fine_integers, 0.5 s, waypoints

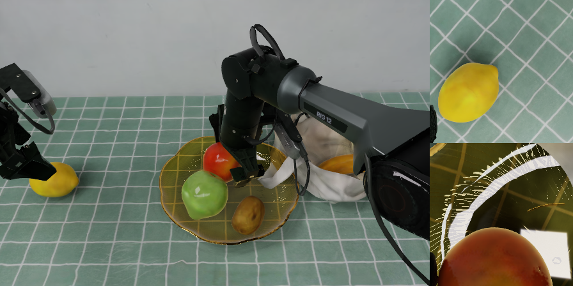R 438 -7 46, 14 10 -98, -94 -30 -16, 89. L 371 298 151, 26 -28 -92, -76 -65 -2, 88. Camera 1 20 546, 70 1 -72, -1 -100 -2
43822,-727,4604,-24018,17547,-747,8931,37068,29768,15117,26681,-12338,5481,8827

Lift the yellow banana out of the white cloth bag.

43707,-1353,6635,-24249,17148,-945,8974,37067,29768,15116,26681,-12338,5481,8806
